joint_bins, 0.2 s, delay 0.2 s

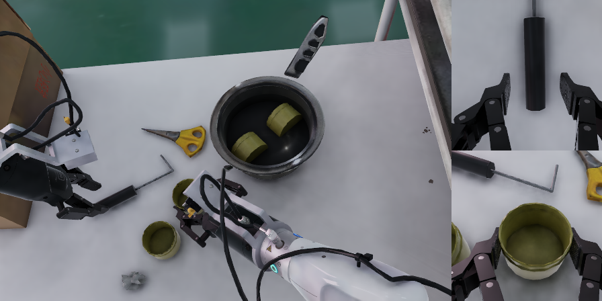R joints 49 -82 -70 57 -30 2 -37, 393 194 22, 49 69 -53, 82 -58 0, 63. L joints -78 34 64 -52 91 63 -20, 378 368 44, 13 -22 -97, -87 -49 0, 49. Camera 149 -2 701, 44 17 -88, 8 -99 -15

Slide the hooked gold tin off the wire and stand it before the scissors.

131 133 120 139 132 137 131 190 131 133 128 137 128 124 134 80
